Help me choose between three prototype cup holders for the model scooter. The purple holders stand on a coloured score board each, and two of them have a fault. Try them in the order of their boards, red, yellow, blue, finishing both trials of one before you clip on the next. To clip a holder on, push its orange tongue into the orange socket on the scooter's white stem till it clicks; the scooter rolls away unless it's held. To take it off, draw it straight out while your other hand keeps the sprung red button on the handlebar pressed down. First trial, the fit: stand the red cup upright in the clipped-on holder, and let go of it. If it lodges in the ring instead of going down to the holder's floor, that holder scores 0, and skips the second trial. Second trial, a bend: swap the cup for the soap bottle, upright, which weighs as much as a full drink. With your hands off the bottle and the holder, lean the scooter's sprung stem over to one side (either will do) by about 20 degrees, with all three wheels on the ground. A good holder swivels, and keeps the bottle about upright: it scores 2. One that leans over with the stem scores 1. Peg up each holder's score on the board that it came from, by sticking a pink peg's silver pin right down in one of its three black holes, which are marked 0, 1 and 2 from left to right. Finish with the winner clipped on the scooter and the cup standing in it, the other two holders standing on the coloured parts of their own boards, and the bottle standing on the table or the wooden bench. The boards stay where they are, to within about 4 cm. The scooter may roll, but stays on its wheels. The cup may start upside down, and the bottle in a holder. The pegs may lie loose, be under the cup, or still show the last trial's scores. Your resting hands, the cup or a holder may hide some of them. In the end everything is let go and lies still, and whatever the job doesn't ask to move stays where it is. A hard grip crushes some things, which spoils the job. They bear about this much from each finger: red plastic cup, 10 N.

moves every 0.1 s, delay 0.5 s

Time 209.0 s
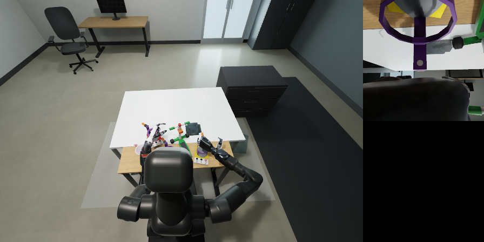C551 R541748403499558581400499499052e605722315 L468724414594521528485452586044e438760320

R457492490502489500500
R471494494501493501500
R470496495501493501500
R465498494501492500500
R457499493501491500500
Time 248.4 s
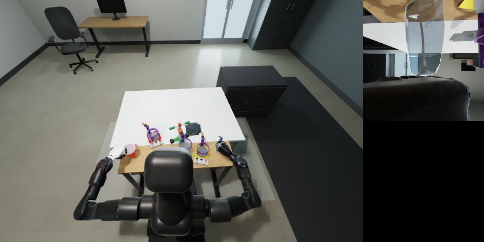C551 R577748397501537593400500501024e603742292 L391756374510598516531482593004e367730278

R500498500 L499500501501500500507
L500501501
hold
hold
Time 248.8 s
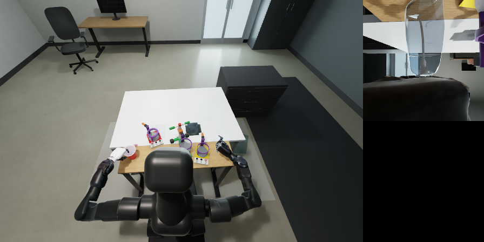C551 R577747397501536593400500501024e603742292 L392759374510598515531482593041e368731277

L500493500
L500487500
L499485500
L499489500
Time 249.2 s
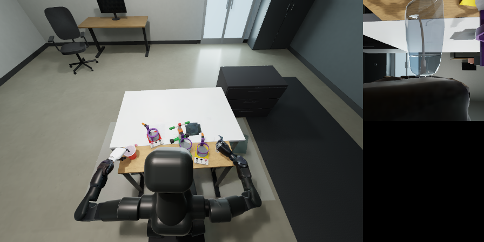C551 R577747397501536593400500501024e603742292 L392759374510598516531482593044e367731277

L500492500
L501492499
L501491500
L500491500
L500491500e495490502
